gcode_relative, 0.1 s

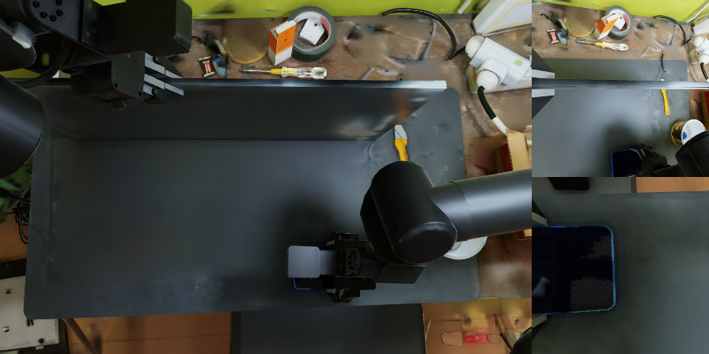R 182 64 9, 1 18 -98, 100 -3 0, 78. L 384 311 347, 12 -44 -89, -99 0 -14, 10. Camera 145 202 867, 23 -2 -97, 0 -100 2

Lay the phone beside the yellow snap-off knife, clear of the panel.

T1 G91 G1 X-0.7 Y-0.1 Z6.1 A0.4 B0.0 C-0.9 S62.2
T2 G91 G1 X0.0 Y0.0 Z0.0 A0.0 B0.0 C0.0 S0.0
